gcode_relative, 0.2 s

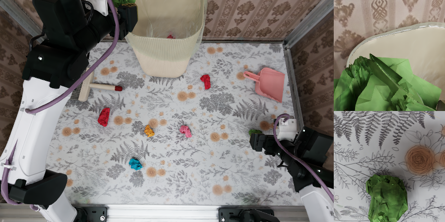R 294 -380 94, 51 -4 -86, 0 -100 4, 89. L 592 105 377, 87 -41 -29, -42 -91 3, 54. Camera 214 -14 750, 25 0 -97, 1 -100 0

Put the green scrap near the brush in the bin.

T1 G91 G1 X0.0 Y0.0 Z0.0 A0.0 B0.0 C0.0 S89.9
T2 G91 G1 X7.2 Y-29.6 Z-16.5 A0.1 B-0.1 C-0.3 S13.2
